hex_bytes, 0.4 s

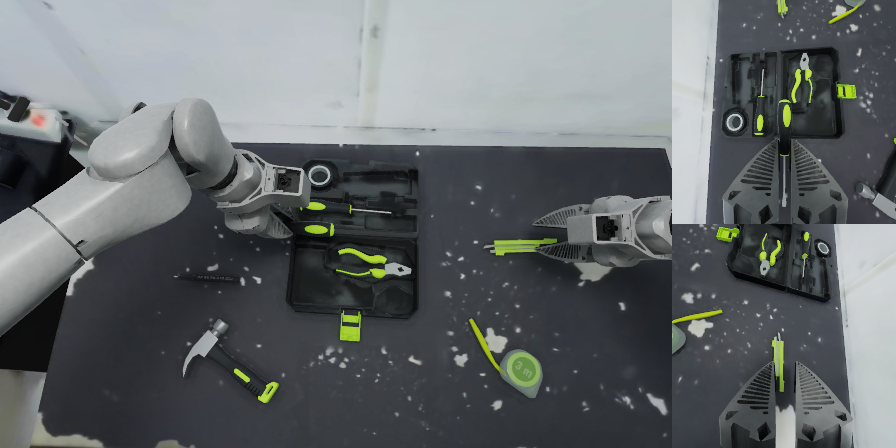R 358 723 260, -28 92 28, -2 -29 96, 34. L -96 709 278, 23 97 7, -7 9 -99, 18. Camera 808, -1 93 37, 100 1 0

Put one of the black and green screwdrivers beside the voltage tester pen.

8048037FF800800800B4C5378DB74980E8007E1E4D
